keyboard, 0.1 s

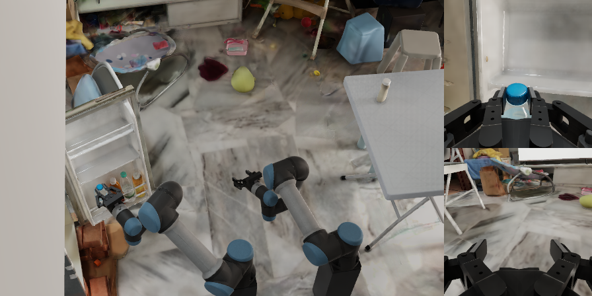R 102 2476 1891, -55 29 78, 82 5 56, 85. L -580 2150 1559, -63 1 77, 77 -6 63, 28. Camera 2800, 0 76 65, 100 0 0

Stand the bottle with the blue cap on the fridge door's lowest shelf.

L> a3 f1 w5 x28
